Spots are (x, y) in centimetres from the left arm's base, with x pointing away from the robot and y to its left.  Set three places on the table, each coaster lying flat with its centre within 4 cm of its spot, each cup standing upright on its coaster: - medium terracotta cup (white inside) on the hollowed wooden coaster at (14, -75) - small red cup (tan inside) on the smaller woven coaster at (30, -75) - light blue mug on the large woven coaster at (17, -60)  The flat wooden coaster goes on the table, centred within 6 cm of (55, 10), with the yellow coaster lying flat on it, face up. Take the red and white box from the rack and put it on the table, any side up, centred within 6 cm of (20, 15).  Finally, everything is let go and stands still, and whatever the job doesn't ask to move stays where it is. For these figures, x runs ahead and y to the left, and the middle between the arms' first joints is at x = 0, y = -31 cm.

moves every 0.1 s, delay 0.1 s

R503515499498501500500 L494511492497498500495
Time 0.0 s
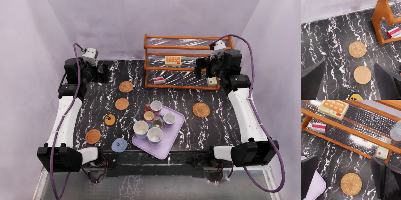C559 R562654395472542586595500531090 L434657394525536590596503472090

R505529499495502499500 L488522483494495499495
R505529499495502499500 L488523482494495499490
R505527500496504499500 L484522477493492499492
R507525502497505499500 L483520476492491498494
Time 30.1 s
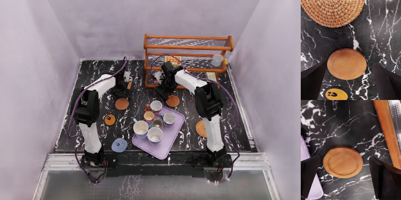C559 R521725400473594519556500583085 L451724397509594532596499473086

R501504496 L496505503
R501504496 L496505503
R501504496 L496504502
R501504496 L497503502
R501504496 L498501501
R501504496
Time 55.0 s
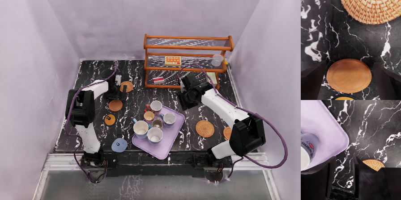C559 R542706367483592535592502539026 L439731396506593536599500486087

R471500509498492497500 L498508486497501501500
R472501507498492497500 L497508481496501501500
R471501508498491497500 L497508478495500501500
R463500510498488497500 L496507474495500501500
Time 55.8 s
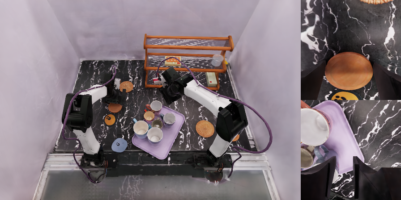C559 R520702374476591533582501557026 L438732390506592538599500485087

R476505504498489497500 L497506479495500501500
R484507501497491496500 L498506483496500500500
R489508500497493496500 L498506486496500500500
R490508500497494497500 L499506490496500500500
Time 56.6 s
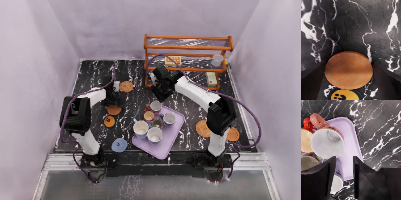C559 R510702378472591530574501567026 L437732386506593537599500485087

R491509499497495497500 L499506493496500500500
R494509498497496497500 L499506493496500500500
R497508497498497497500 L499506493496500500500
R500508496498498497500 L499506493496500500500
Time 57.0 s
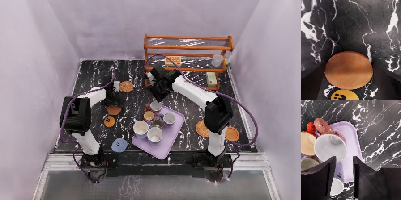C559 R507702379471591529572501570026 L437732386506593537599500485087

R500508497498498497500 L499506493496500501500
R501508497498499497500 L499506493496500500500
R501508497498499497500 L499505494497500500500
R501508497498499497500 L499506494497500500500
R501508497498499497500 L499506494497500500500
R501508497498499497500 L499506494497500500500
R501508497498499497500 L499506494497500500500
R501507497498499497500 L499506494497500500500
R501504498 L499505494497500500500
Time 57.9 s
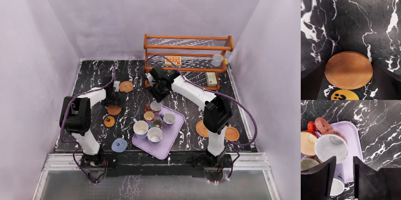C559 R506704378471592528571501571026 L437732386506593537599500485087

L499505494497500500500
L499505494497500500500
R500498501 L499505494497500500500
R500498502 L499505494497500500500
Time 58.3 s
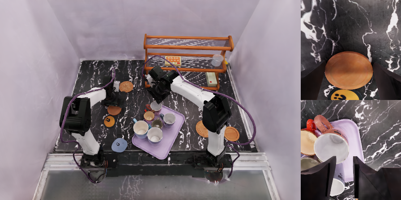C559 R507705378473593526570501571026 L437732386506593537599500485087

R500498502 L499506494497500500500
R500498502 L499505494497500500500
R500498501 L499505494497500500500
R500498501 L499505494497500500500
R500498501 L499505494497500500500
R500498501 L499505494497500500500
R500498501 L499505494497500500500
R500498501 L499505494497500500500
L499505494497500500500
L499506494497500500500
L499505494497500500500
L499505494497500500500
L499505494497500500500
L499505494497500500500
L499505494497500500500
L499505494497500500500
L499505494497500500500
L499505494497500500500
L499505494497500501500
L499506494497500500500
L499505494497500500500
L499505494497500500500
L499505494497500501500
L499505494497500501500
R500506502 L499505494497500500495
R500511503 L499505494497500500495
R500522503 L499505494497500500495
R500533503 L500505494497500501505
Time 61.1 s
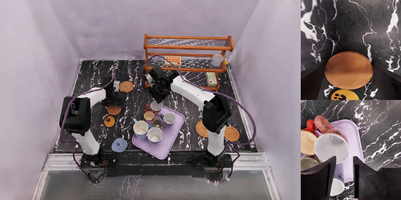C559 R506704378472592527570501571026 L437732386506593537599500485087

R501542502 L500505496497500501500
R500542502 L501505499497500500500
R499531504 L501504500497500500500
R498520504 L502503502497500501500
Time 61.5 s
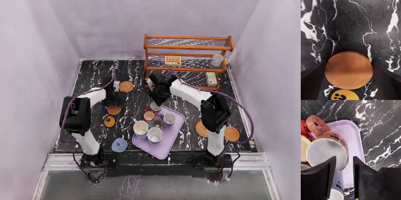C559 R507713377473593525570501571026 L437732386506593537599500485087

R498512504 L502491502497500500500
R499510503 L502478502497500500500
R501510501500500500474 L496467510499498500500
R502511500499500500474 L490456525503496500500
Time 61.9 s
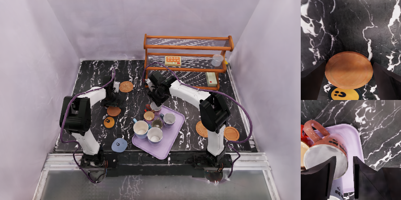C559 R506715378472592527570501571026 L437732383506594533599499485087

R502511500499500500484 L490458531507495500500
R502511499499500500495 L484465538508495501500
R501511498499500500495 L481476539507495501500
R501511498498500500495 L476479545507494501500
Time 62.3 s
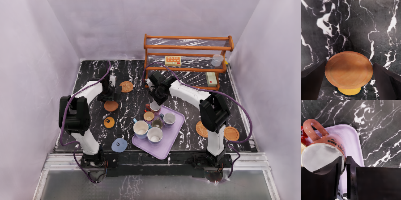C559 R506715379472592528570500571006 L433722388504594534599499490087

R501511498 L481483540507496501500
R503505500 L481484541507497501500
R504499500 L481484543507497501500
R506493501 L476483552508497501500
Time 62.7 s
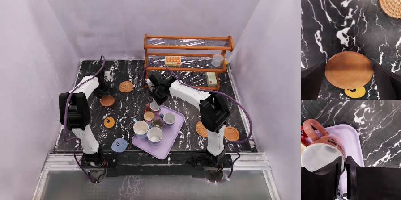C559 R506715379472592528570500571006 L427720395502594535600499497087

R505493501 L480485543508498502500
R505482503 L480486542508498502500
R504473505 L480486542508498502500
R504465505 L475485552509497502500
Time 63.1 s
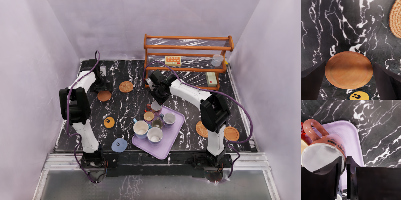C559 R508712378474593526570500571006 L419719406500593537600499503087

R504472504 L479487544509498502500
R509471501 L478489542508498502500
R515470499499502501494 L479489542508498502500
R518462499499503501494 L475488552509497503500
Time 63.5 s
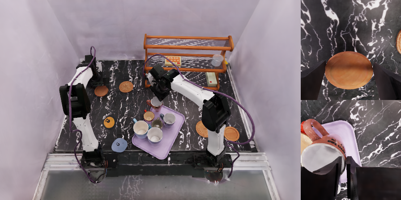C559 R508704380474593527571499571006 L413719415498592539600498508087

R514467500500503502494 L479489543509498503500
R524473499501505502494 L480491538508497503500
R535482496501507502494 L481492535507497503500
R547484495501510502494 L478490544509496503500
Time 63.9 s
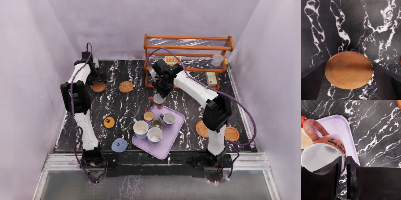C559 R513698381476593527573499568006 L407720424497591542599498512087

R539486495501508503494 L481491537509496503500
R538488494501508503494 L483496529507496503500
R537493492501508503494 L487497525506496502500
R544498490501509502494 L487496530508496503500
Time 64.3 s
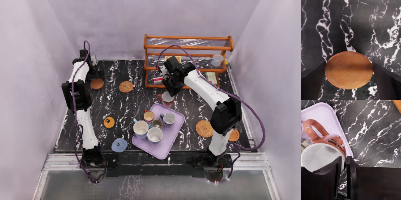C559 R526695380479593529580499560006 L402722431495590543599498515087

R534496493502507503494 L489495527508497503500
R533494495503507503494 L491493521507498503500
R533495494504507504494 L493487519507498503500
R540500491503509503494 L494484520508499504500
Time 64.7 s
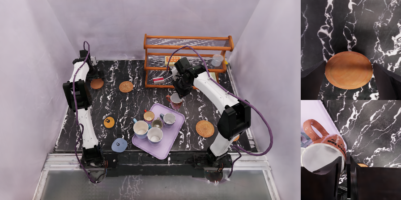C559 R538695377482594530585499553006 L400725433495590543599498516087

R533499493503507503494 L495484519508499503500
R531497494504507503494 L495487517507499503500
R530499493504506503494 L495487517507499503500
R538503489503508503494 L495487517507499503500
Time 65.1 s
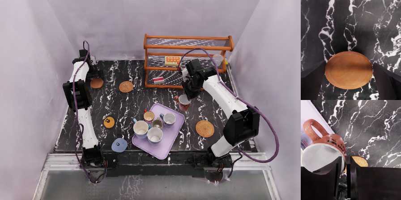C559 R549695375486594532590499544006 L400724434495590544599498516087

R531501491503506503494 L495487517507499503500
R530500491504506503494 L495487517507499503500
R529501490504506504494 L495488516506499503500
R535505486503507504494 L496492512505499503500
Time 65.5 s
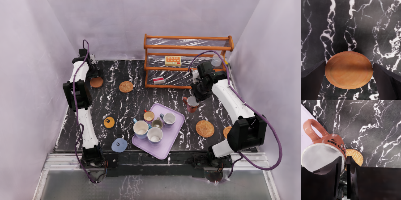C559 R561696371489594534594498535006 L400722436494589546599498516087

R529503489503506503494 L497496507503499502500
R527503489503505503494 L499500504
R527505487503505503494 L499500503
R533508482502507503494 L499500503
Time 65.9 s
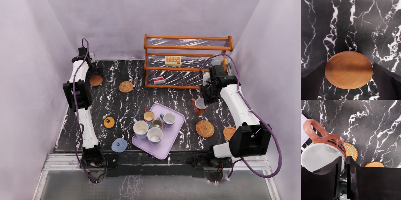C559 R572697367492593535596498526006 L399721437493587548599499517087

R528506486502506503494 L499500503
R526505486503505503494 L499500503
R525507484503504503494 L499500503
R530510479502506503494 L500500503
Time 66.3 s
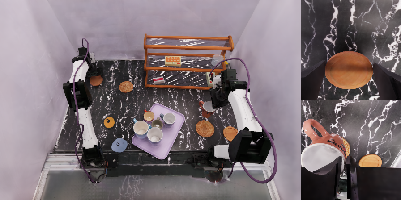C559 R582697363496593536598498517006 L399721438493587548599499517087

R524507484502505502494 L500500502
R523507484503504503494 L500500502
R523509482502504503494 L500500502
R529512476502505504494 L500500502
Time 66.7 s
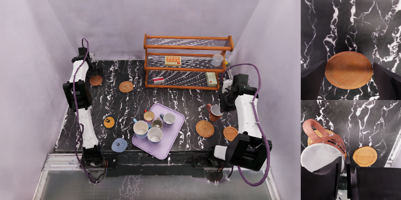C559 R593699356499593537600498507006 L399721438493587549599499517087

R523509482502504502494
R520509481502503503494
R519510480502503503494
R524512474503505504494
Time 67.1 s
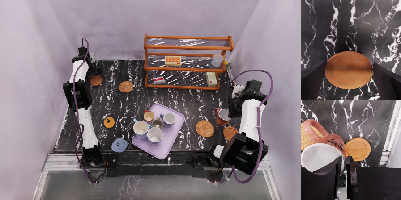C559 R603701350502593537600498498006 L399721438493587549599499517087

R519511479502504503494
R515511481503503503494
R511510484503502503494
R511511484503503503494
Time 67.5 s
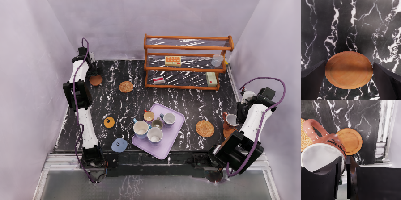C559 R611703342505593536599499489006 L399720438492587549598499517087

R512510484503503502494 L501501500
R506509491504501502494 L501502500
R503509494504500502494
R501509497504499502494
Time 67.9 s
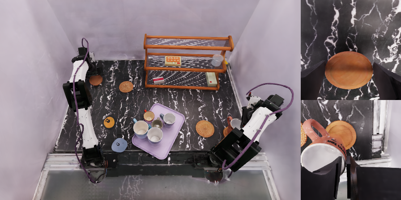C559 R616705336507594535598499482006 L398720438492587549598499517087

R502508498505499502494
R502508498505500502494
R502509498505500502494
R501509498504500502494
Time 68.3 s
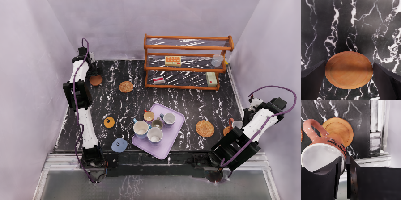C559 R618706334508593535598499481006 L398721438492587549598499517087

R501509499504499502494
R499508501504499502494
R498507503504499502494
R496507504504499502494
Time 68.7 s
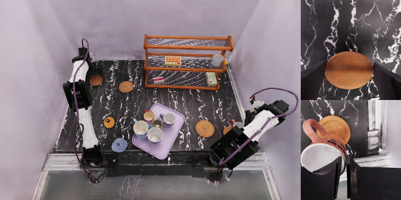C559 R619707333509593535598499480006 L398721438492587549598499517087

R496506504504499503494
R496506504504499503494
R496506504504499503494
R496506504504499503494
R495506504504499503494
R496506504504499503494
R496506504504499503494
R495506504504499503494
R495506504504499503494
R496506504504499503494
R496506504504499503494
R496506504504499503494
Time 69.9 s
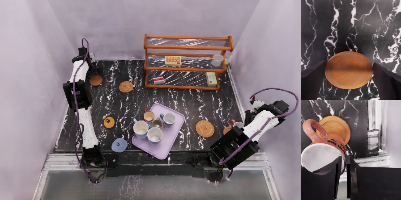C559 R620707333508593535598499480006 L398721438492587549598499517087

R495506504504499502494
R495506504504499503494
R496505503503499502494
R497502503503499501494
R498502503503499501494
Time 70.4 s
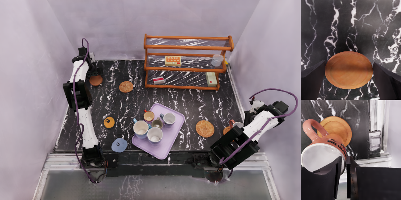C559 R619708333507593536598500480006 L398721438492587549598499517087

R498502503503499501494
R498502503503499501494
R498502503
R498502503
R498502502
R498502502
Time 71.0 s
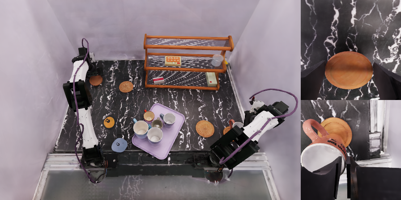C559 R619708333507593537598501481006 L398721438492587549598499517087

R498501501
hold
hold
hold
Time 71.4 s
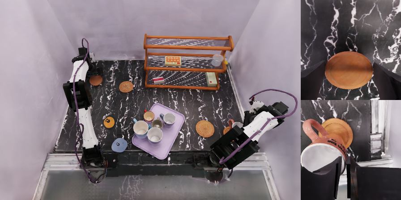C559 R619709333506592538598501481006 L398721438492587549598499517087

hold
R500503504 L500505499
R500508507 L500511498
R501511509 L500516498
R501513509 L500520496
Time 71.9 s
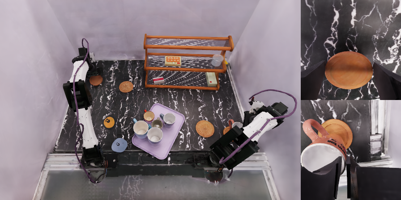C559 R619710334507592539598501481006 L398722439492587549598499517087

R501513508 L500516497
R501514506 L500512499
R501513504 L500510500
R501511504 L500509499
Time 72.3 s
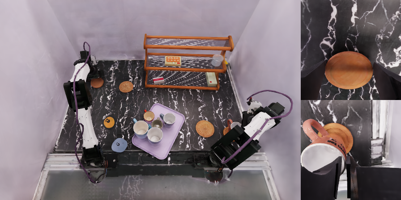C559 R619713335507592540598501482006 L399727438492587549598499517087

R502508503 L500507499
R501507503 L500506497
R501507502498502501494 L500503497500500500514
R500506501498502502494 L500503497
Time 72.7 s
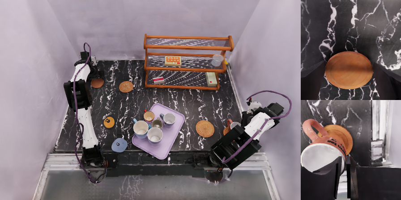C559 R619714336507591540598500482006 L399728438492586550598499517087

R500506501498502502494 L501504496
R500506501498502502494 L501503496
R500506501498502502494 L501503495
R500506501498502502494 L501503495
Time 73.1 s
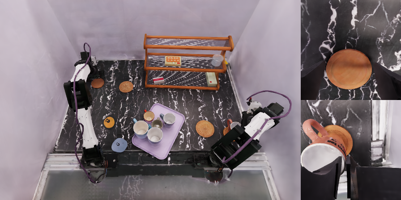C559 R619714336507591540598500482006 L398729439492586550598499517090

R500506501498501502522 L500503497
R500506501498501502522 L500502500
R500506500498501501520 L499491503
R499504500 L499479506
